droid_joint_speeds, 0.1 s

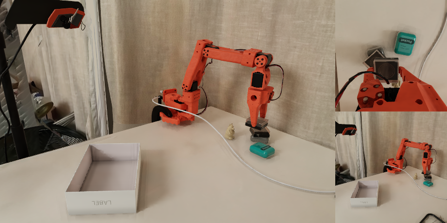R joints -22 17 -11 84 86, 209 88 72, 1 1 -100, 25 -97 0, 42. Camera 578 -412 314, -79 50 -36, 53 85 1

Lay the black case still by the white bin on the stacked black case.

[-0.18, 0.01, 0.02, -0.07, -0.02, 0.76]
